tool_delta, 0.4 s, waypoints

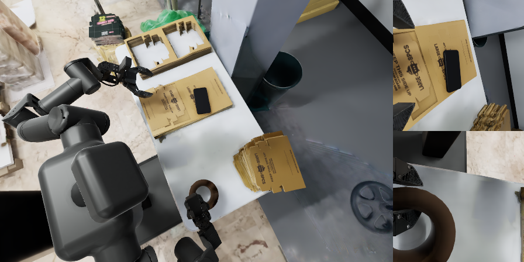R -18 929 -47, -28 87 41, 89 6 46, 37. L -211 833 501, 81 58 4, 5 0 -100, 108. Camera 1030, 0 96 30, 100 0 0

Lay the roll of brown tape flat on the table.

R517510496498502497463
